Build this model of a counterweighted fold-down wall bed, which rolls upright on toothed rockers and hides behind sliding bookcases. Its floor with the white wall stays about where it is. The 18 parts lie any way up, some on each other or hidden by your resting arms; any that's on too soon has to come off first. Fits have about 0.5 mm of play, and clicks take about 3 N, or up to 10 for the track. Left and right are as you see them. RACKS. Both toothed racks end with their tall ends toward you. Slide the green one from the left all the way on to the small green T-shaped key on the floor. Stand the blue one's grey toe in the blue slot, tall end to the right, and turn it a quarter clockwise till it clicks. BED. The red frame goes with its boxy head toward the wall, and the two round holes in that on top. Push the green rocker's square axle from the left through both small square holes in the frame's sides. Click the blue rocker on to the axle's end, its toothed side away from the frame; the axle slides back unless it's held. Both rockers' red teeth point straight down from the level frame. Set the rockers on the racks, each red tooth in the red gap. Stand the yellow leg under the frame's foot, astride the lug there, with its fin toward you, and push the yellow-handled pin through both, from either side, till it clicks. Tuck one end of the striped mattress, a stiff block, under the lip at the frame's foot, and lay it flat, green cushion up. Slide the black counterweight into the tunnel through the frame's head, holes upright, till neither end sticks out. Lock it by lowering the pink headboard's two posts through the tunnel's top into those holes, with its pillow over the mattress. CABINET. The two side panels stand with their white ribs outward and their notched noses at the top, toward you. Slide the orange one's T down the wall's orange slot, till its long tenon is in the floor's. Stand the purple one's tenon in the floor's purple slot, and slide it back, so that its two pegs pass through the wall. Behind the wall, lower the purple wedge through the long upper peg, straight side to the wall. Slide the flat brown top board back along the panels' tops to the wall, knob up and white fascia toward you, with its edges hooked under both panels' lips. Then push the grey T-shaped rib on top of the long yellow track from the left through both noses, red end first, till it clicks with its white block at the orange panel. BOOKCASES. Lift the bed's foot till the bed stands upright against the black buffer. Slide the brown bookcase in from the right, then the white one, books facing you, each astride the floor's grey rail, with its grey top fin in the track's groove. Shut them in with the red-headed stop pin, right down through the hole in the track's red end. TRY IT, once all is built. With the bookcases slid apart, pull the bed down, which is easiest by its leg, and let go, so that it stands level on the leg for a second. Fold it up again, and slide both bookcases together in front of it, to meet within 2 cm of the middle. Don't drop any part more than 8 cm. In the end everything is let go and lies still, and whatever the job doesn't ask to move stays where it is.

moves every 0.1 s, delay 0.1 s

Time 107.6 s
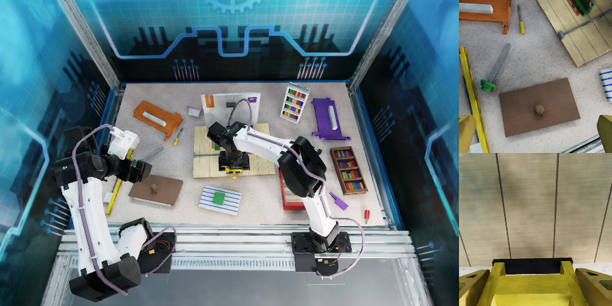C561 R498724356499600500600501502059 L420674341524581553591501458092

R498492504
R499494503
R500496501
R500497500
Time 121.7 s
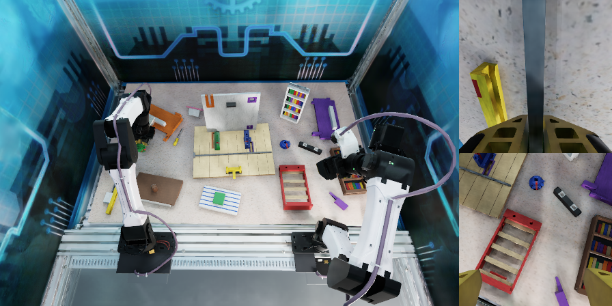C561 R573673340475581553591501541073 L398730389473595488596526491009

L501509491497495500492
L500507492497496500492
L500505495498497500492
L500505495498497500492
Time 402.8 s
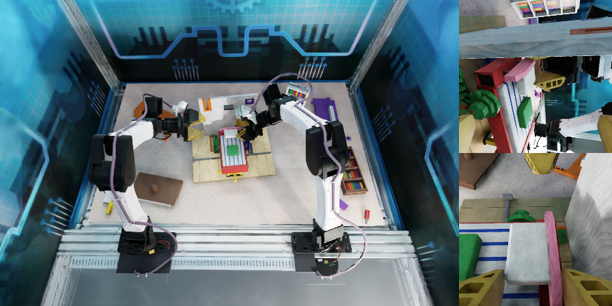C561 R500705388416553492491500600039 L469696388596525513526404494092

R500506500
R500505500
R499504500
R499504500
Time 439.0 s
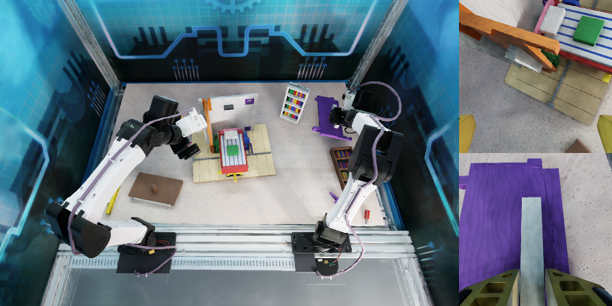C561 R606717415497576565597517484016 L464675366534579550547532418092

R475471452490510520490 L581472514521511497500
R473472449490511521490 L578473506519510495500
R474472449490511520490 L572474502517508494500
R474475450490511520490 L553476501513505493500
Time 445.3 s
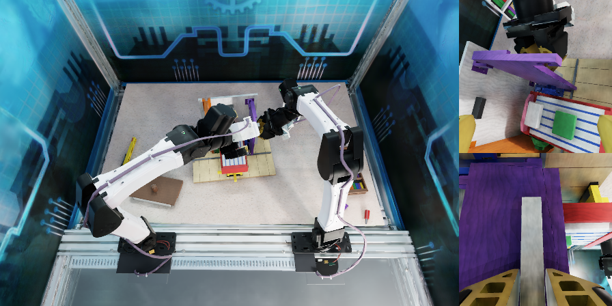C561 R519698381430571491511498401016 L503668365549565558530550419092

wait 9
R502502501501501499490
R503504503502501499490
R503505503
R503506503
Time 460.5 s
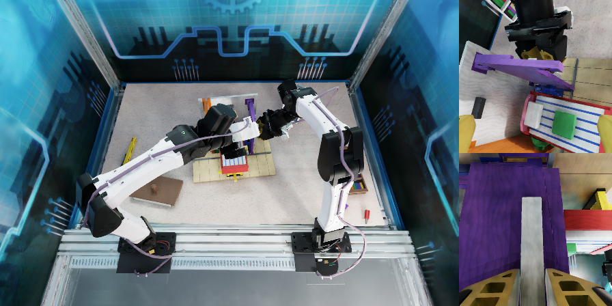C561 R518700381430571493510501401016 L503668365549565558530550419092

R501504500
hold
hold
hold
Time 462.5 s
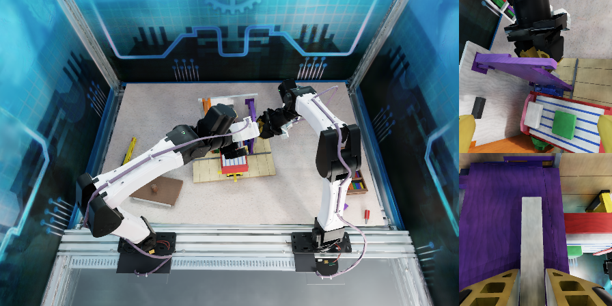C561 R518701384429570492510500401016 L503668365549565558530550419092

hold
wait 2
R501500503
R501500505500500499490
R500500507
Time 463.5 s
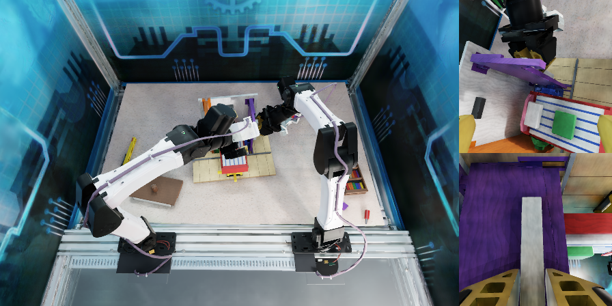C561 R518701388430571493510500401016 L503668365549565558530550419092

R500500506
R500500507
R500500504
R500500503
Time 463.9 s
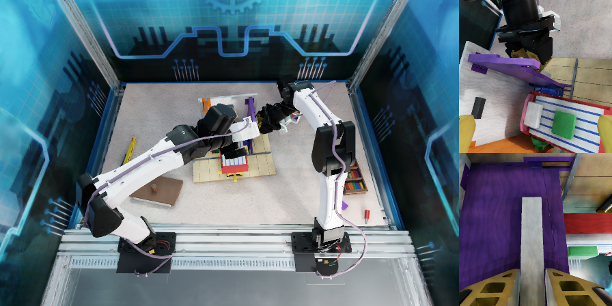C561 R518701389430571492511500401016 L503668365549565558530550419092

R501500502
R501500502
hold
hold
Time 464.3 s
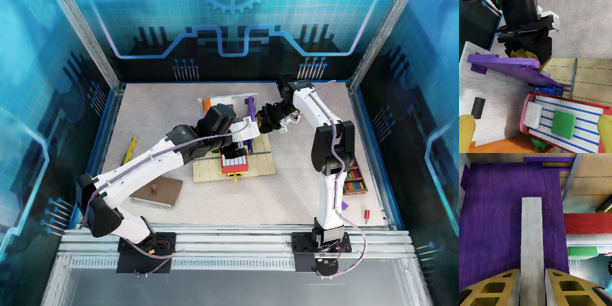C561 R518701390430571492511500401016 L503668365549565558530550419092

hold
hold
R500500501500501500514
R500500501500501500510
R500500501500501500508
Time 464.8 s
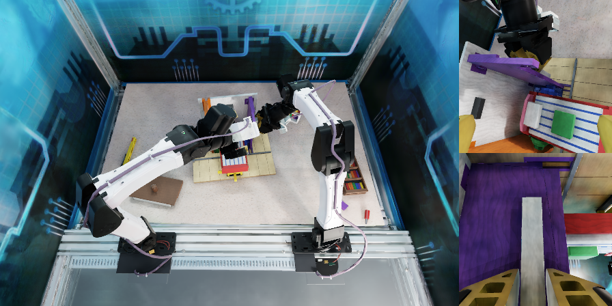C561 R518701390430571493511501401021 L503668365549565558530550419092

R501500498
R502500497
R501500497
R501500497
R501500497
R501500497
R501500498
R501500498
R501500498
R501500498
R501500498
R501500498
R501500498
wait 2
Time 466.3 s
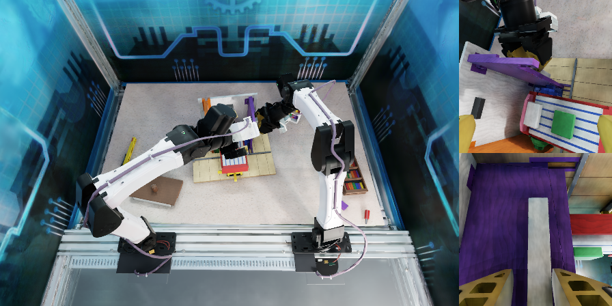C561 R518702391430571493510501401026 L503668365549565558530550419092

R499499498
R498498498
R498498498
R498498499
R503493496500498500500 L487502503497498501500
R508489494500497500500 L474504506495497501500
R514483495499497500500 L448505510491492501500
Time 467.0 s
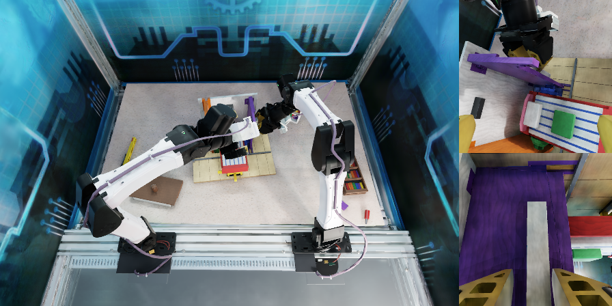C561 R518702390430571493510500401026 L502669365549565558531550419092

R519476498 L425504513489488501500
R521472502502498500500 L414503505487486500500
R522475501502497500500 L415504497486487499500
R526487493505491496500 L418509484484487498500
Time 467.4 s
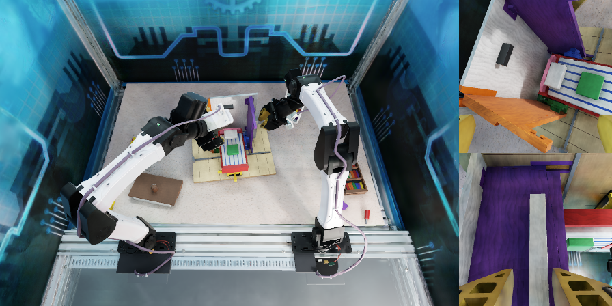C561 R524696392430571494510502400026 L478668373538570561545544422092

R531497488509485492500 L419513476483487497500
R536512479513476486500 L423515466482486495500
R539518473518470483500 L428514459482485492500
R541522466518464481504 L434514447482483489500
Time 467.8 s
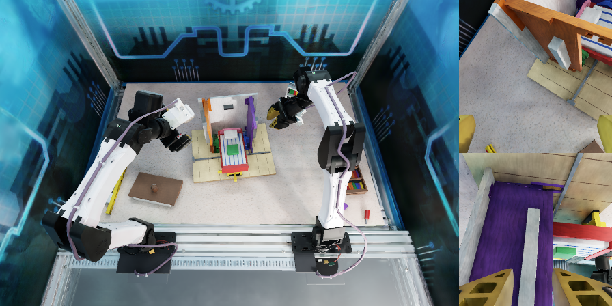C561 R533696390437577493522509403026 L449669370527576559563533429092

R543519464519461481500 L438515438481481486500
R548516464520455481505 L452515432482481483500
R553517461518450480500 L465515431484481481500
R557518456515444480500 L484514443487486483500
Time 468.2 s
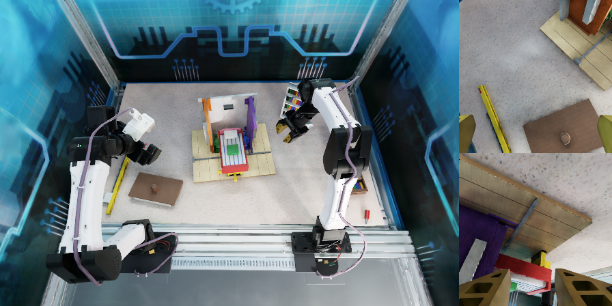C561 R545704378455588486557516419030 L424671355519580557583518448092

R560519452512439480500 L494513455490489485500
R565518446507432482505 L504510472493496489500
R569516444503427483500 L509509483494500491500
R571512444497422485500 L510507489496503493500
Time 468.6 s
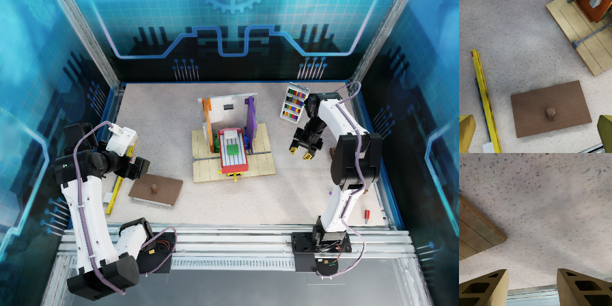C561 R561711361481595475592508463034 L418672343518581556592507460092

R571509443491418486500 L510506492496503494500
R565505449487423489500 L509506492496502495500
R559501454483429492500 L508506493496502495500
R545498469485446494500 L507505494497502496500
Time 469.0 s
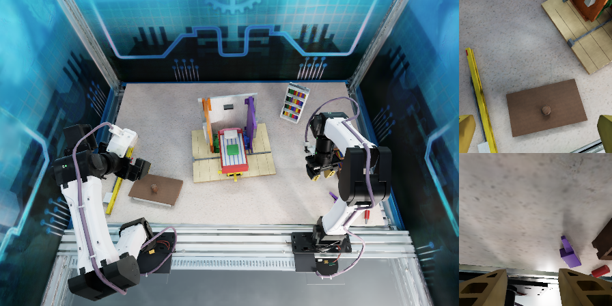C561 R579715340514592464595498532035 L419673342521581554591504459092

R533497480487460496500 L505503496498501497500
R521496492492474497500 L502501498
R514496497496484498500
R509496500498491498500
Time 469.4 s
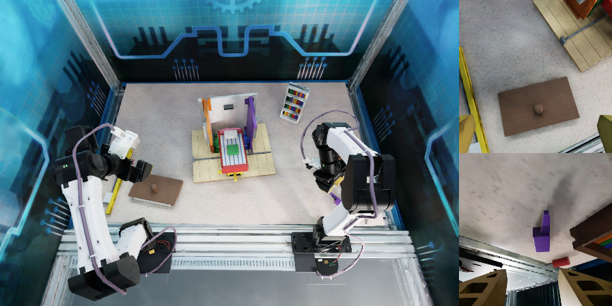C561 R587716333530588462577502564035 L420674341524582552591500458092

R507496500499494498500
R506496499499495498500
R506496499499496498500
R505497499499497498500
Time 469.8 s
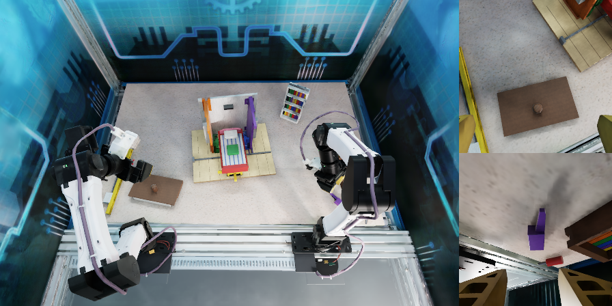C561 R588716333532587463574501568035 L420674341524582552591500458092

R503498499
R502499498
hold
hold
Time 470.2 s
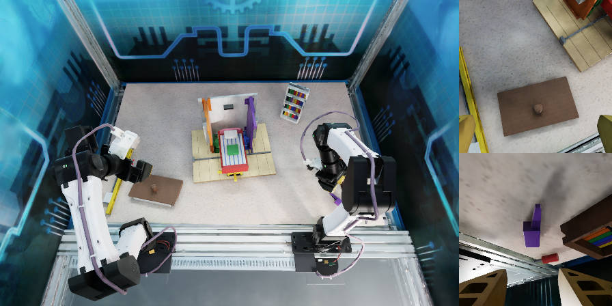C561 R589715333534587464572501569035 L420674341524582552591500458092

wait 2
R503509497501500500500
R507519496502499500500
R511529494
R512531498504499499500
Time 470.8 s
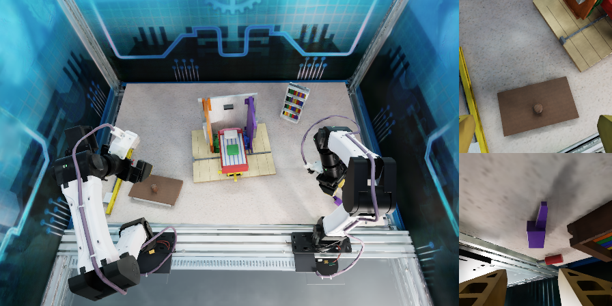C561 R591718330534586462572502569035 L420674341524582552591500458092

R509524504505499499500
R508521506505499499500
R507519506505499500500
R507519502503499500500
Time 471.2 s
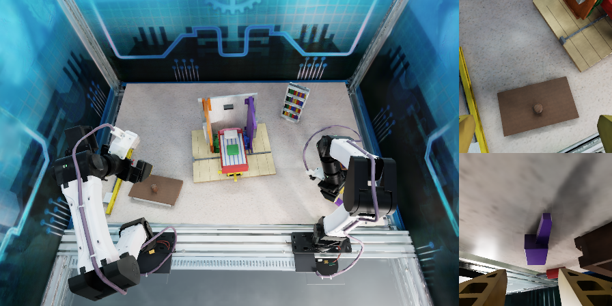C561 R594725328534586463573501569035 L420674341524582552591500458092

R505514503
R504512504
R503512504
R504512502
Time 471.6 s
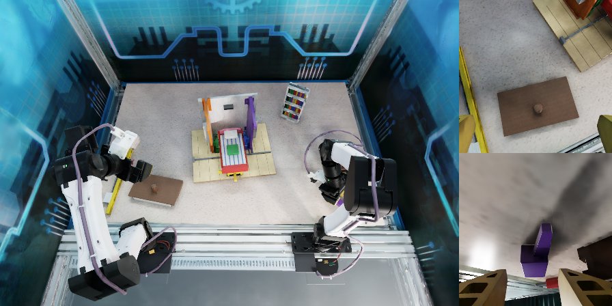C561 R595729326534587464572500569035 L420674341524582552591500458092

R503511502
R503511501500500500500
R502511500
R503511499
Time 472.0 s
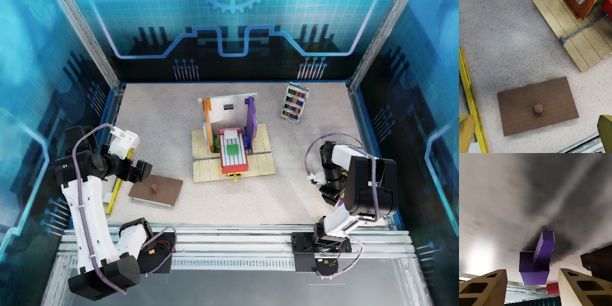C561 R596730326534587465572499569035 L420674341524582552591500458092

R502510500
R501508501
R501507503
R500506503
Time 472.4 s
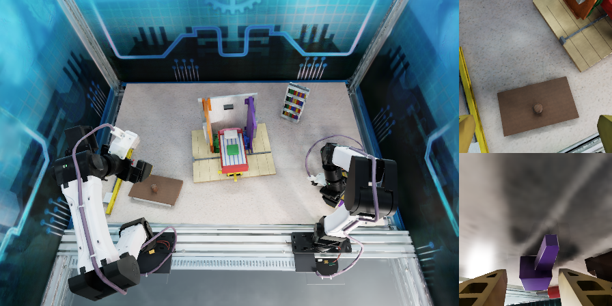C561 R596732325534587465572499569035 L420674341524582552591500458092

R500506502
R500506502
R500505502
R500503502
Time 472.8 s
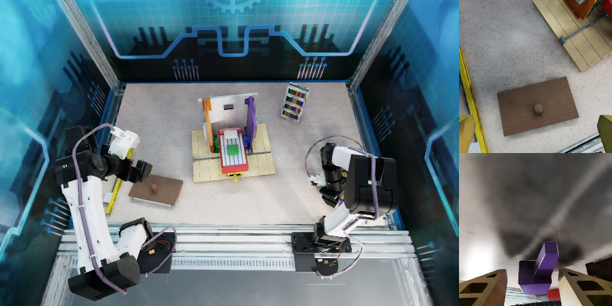C561 R596733325534587464572500569035 L420674341524582552591500458092

R500501502
hold
hold
hold
R500500500500501500464
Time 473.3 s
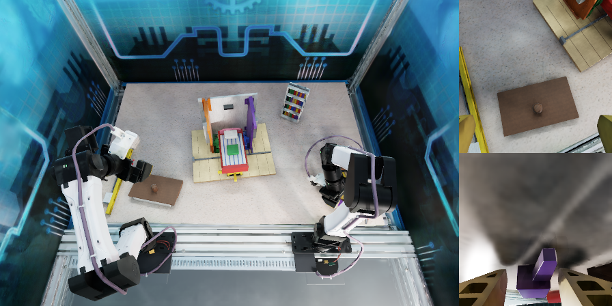C561 R596733325534587464572500569035 L420674341524582552591500458092

R500500500500501500464
R500500500500500500480
R500499500500500500480
R500500500500501500479
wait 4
R499491498499501500490 L504507511498498504492
R499482496 L508514521495496507492
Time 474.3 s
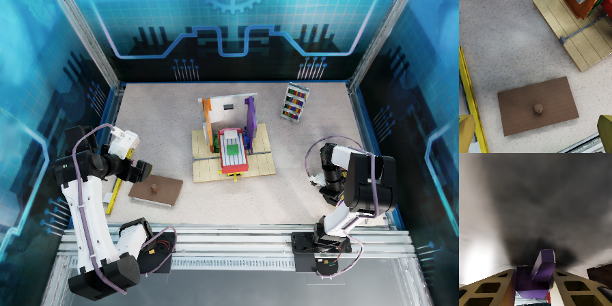C561 R596733325534587464572500569021 L420674341523582552591500458090

R496475499501503500490 L524522536496495511483
R494468502503505500490 L534528546497490513487
R485468509509513501490 L550527548505486513481
R475472513514520503490 L558519546513481511487
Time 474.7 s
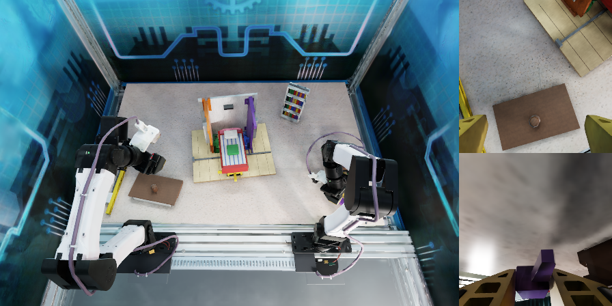C561 R597728327534587466574497567021 L433680350517587546587508452069

R464478516517529506490 L558509535520480506485
R457482517518535508490 L554501528523480501491
R455486517517540510490 L552499517523481496494
R454488517517542512490 L555498509523484493500
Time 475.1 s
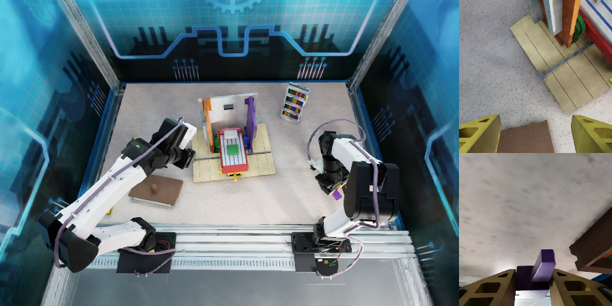C561 R589724334525593474588490547021 L455685357509581558589520459051

R453489516515543513490 L558497497523486489500
R453489517513543514490 L559496490523487486500
R452487519511542515490 L560494478523489482500
R453485521510542516490 L559492471523490479500
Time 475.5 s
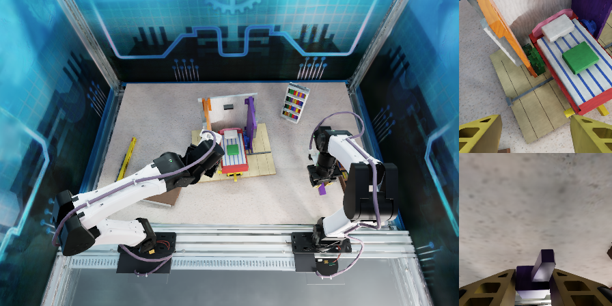C561 R578723339508598480599494510021 L477684352513568572592519466050

R449482523508544518490 L558493461521490472500
R446480524507546520490 L557494456519489466500
R439475526504549523490 L546497474515480454500
R435472528501551526490 L536498494510472443500
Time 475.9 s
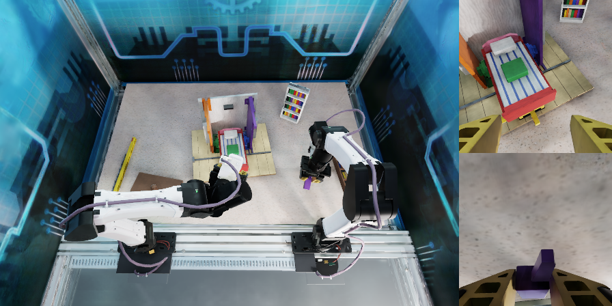C561 R565720343489598485595506470021 L499684337528550582595500468050

R426462529494557531490 L523498511506466431500
R419454528487561535490 L519496514504465421500
R419448523480559537490 L512496510503469425500
R422444518474554537490 L508496505502474430500
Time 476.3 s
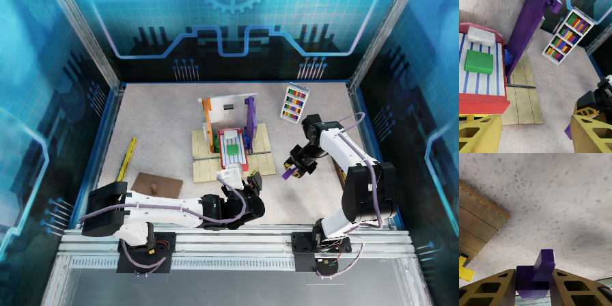C561 R547713349461592492564521426021 L509687338526530592583445494050

R430442512470546535490 L502497501502481447500
R436441508468539534490 L498500499502486461500
R449448505474529529490 L495502498502491477500
R460456503479520523490 L494504497502494488500
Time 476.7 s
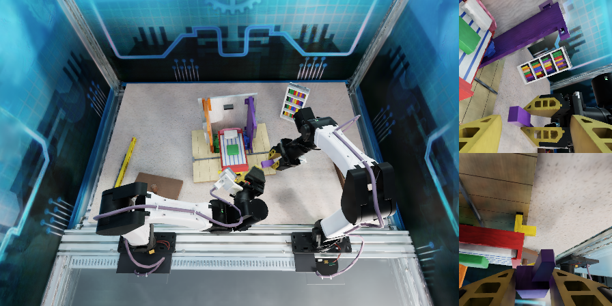C561 R529701352435575493519507402021 L512686340522517596545411505050

R472465503488512517490 L494506497501496495500
R480471504495506513490 L495508496501497499500
R486477504499503511490 L495509496
R488479503502501509490 L495509496501498503500
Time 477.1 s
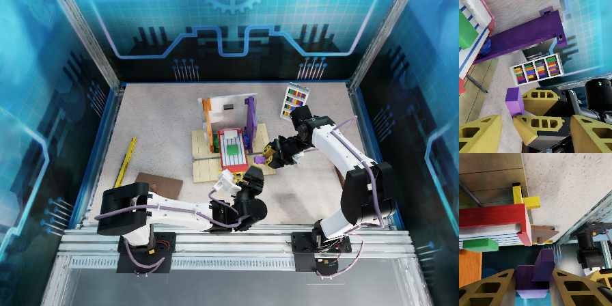C561 R524697352427568491505493400021 L511685340521514597535407506050

R488479504503500509490 L496509497501499503500
R489480504504500508490 L496507498501499503500
R490482503504499507490 L498504499
R493486501503499505490
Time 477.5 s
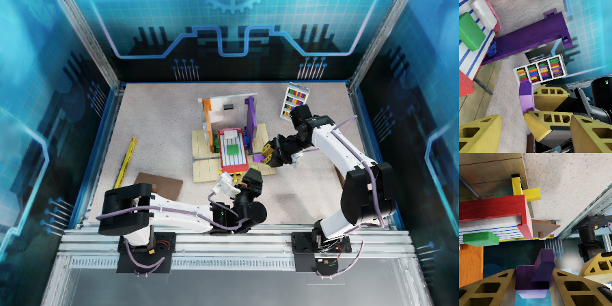C561 R522695352424565492504492400021 L510687339519514597537407506050

R496490500502499504490
R499494500
hold
hold
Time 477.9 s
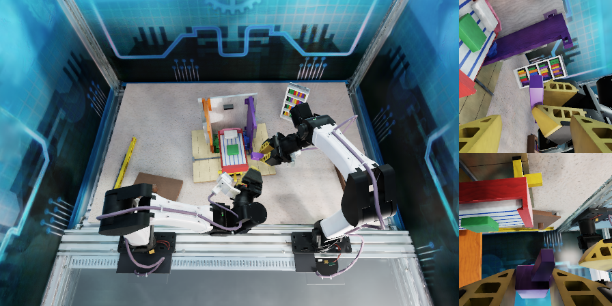C561 R521692352421561492505494400021 L510687339519514597537407506050

hold
hold
hold
hold
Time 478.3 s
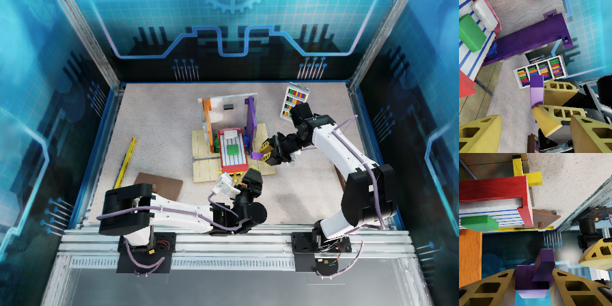C561 R521692352421561492505494400021 L510687339519514597538408506050

L505501510499501500500
L510502519
L510501518
L511499522498502498500
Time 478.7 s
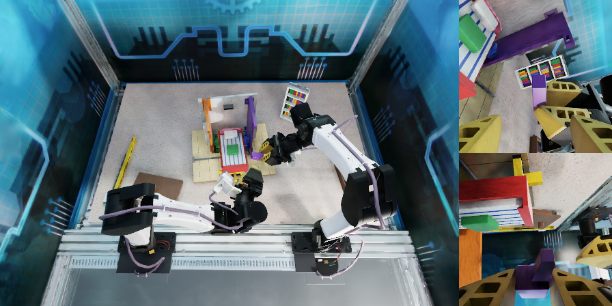C561 R521692353421561492505494400021 L510689341518514597540408506050

L513495520498503496500
L513493520498503495500
L513495518499503496500
L512495515499503496500
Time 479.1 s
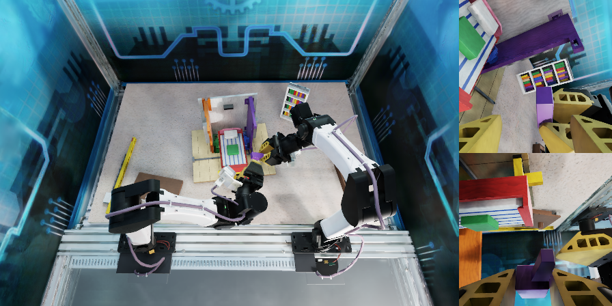C561 R521692353421561492506495400021 L511690346517515597540409507050

L511495514499503496500
L510494513499503496500
L509493513499502496500
L509494513499502496500
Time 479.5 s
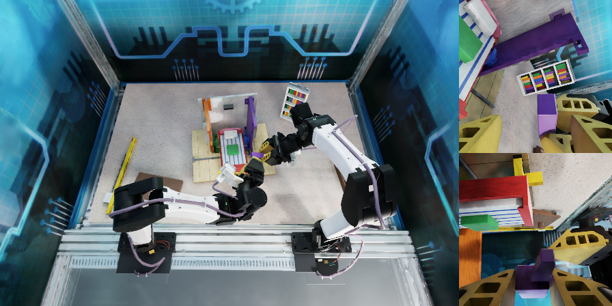C561 R521692353421561492506495400021 L512690349517515597540409507050

L509494513499502496500
L508495510499502496500
L508494507499502496500
L508493505500503496500
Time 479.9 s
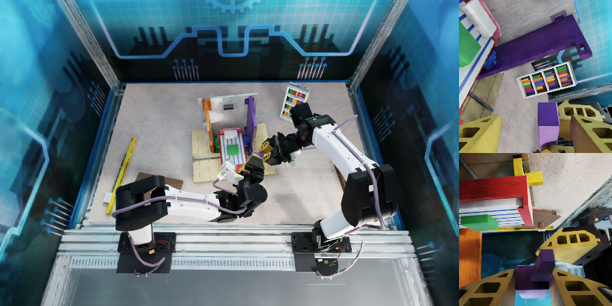C561 R521692353421561492506495400021 L512691352516515598540409508050

L508493505500503496500
L508493505499503496500
L507495505499502497500
L506495504499502497500
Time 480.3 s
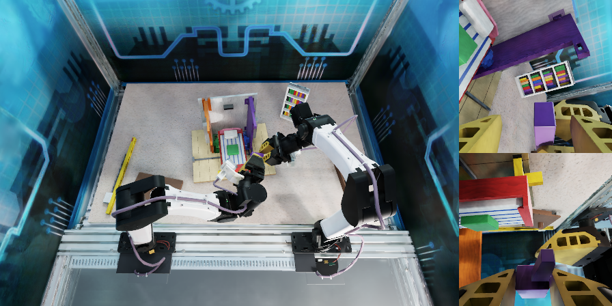C561 R521692353421561492506495400021 L513690352517515597539408507050

L504498502
L502500501
hold
hold
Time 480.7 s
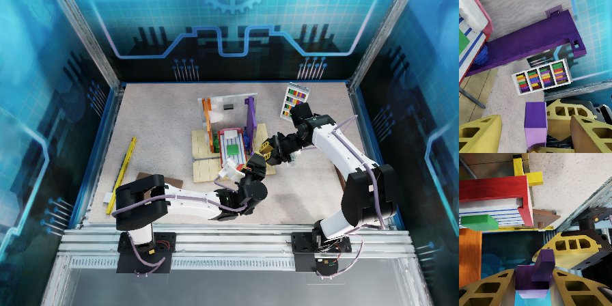C561 R521692353421561492506495400021 L514689353519515597538408507050

hold
hold
hold
L500500500500499500460
L500500500500499500460
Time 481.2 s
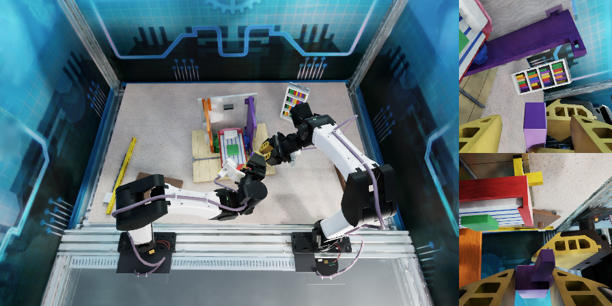C561 R521692353421561492506495400021 L514689353519515597537407507041

L499501500500499501469
L499500499500500500484
L500500499500500500485
L499500499500500500485
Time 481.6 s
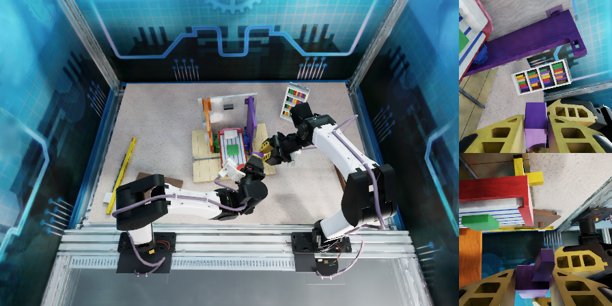C561 R521691353421561492506495400021 L514689353519515597537407507016

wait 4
R500501499500500499514
R500501499500500499510
R500501500500501500508
hold
hold
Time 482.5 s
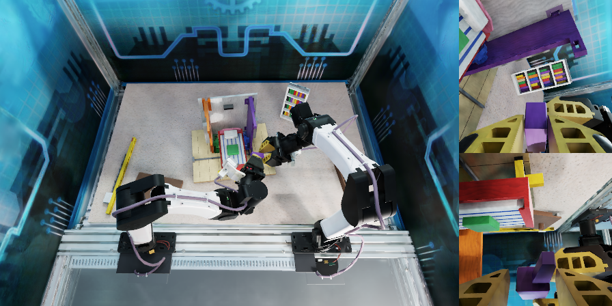C561 R521692353422562493505495400031 L514689353519515597537407507015

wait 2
R500500498
R500500498
R500500497
R500501497
R500501498
